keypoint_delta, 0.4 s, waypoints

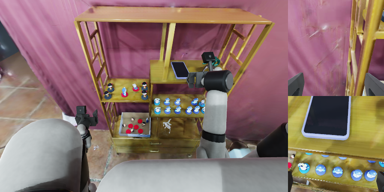R 258 372 502, -11 59 80, 99 1 13, 89. L -313 611 495, -1 17 98, 100 0 1, 63. Base. Camera 1036, 1 70 72, 100 -1 0

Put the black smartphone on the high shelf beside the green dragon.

done
